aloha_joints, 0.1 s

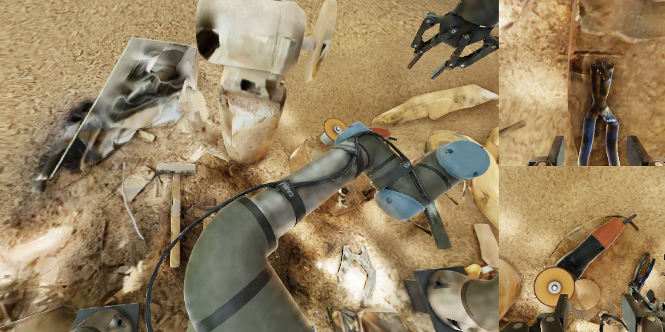R joints -60 -97 -77 -96 92 70, 530 -331 477, 0 0 -100, -64 -77 0, 52. L joints -150 -151 -41 -62 91 -173, 347 -373 175, 16 -20 -97, 91 40 7, 58. Camera 166 129 796, 41 -8 -91, -9 -99 5
[-2.619, -2.629, -0.722, -1.081, 1.592, -3.027, 0.66, -1.043, -1.685, -1.345, -1.677, 1.598, 1.222, 0.59]

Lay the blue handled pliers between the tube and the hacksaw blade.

[-2.613, -2.645, -0.732, -1.052, 1.593, -3.008, 0.66, -1.043, -1.685, -1.345, -1.677, 1.598, 1.222, 0.58]
